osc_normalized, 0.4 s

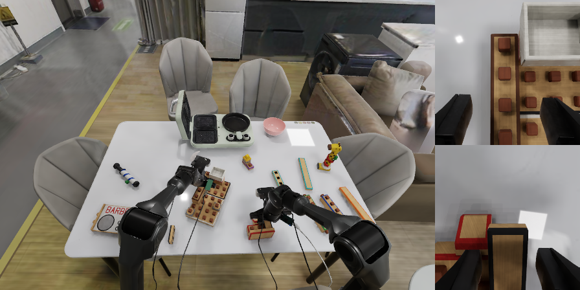R 287 -151 52, 5 0 -100, 8 -100 0, 43. L 456 114 87, 46 -20 -87, -42 -91 -1, 55. Camera -74 79 875, 69 -4 -73, -3 -100 2

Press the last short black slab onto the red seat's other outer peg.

[-0.052, -0.067, 0.278, 0.044, -0.227, 0.049, -0.04, -0.244, 0.120, -0.022, 0.200, 0.125, -0.340, -0.85]
